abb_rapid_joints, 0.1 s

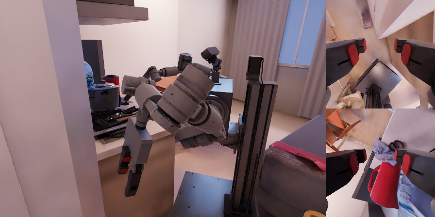R joints 15 75 -11 -67 -124 -84 61, 842 -485 243, 65 -40 -64, 27 91 -31, 106. L joints 117 -37 35 116 -116 -85 83, 393 439 150, 28 2 -96, 63 -76 17, 106. Torso joints 395. Base. Head -13 40. Camera 13 1058 753, 30 -89 -34, -95 -32 0
T_ROB_R: MoveAbsJ [15.3,74.9,-11.4,-66.8,-123.6,-83.7,61.5], vmax, fine, tool0;
T_ROB_R: g_MoveTo 106.0;
T_ROB_L: MoveAbsJ [116.5,-37.4,34.6,116.4,-115.8,-84.7,83.0], vmax, fine, tool0;
T_ROB_L: g_MoveTo 106.0;
Set_torso [394.9];
Set_base [0.0,0.0,0.0];
Set_head [-12.7,40.1];

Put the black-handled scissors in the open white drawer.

T_ROB_R: MoveAbsJ [13.9,74.7,-12.1,-66.8,-124.5,-82.5,62.0], vmax, fine, tool0;
Set_head [-12.5,40.0];
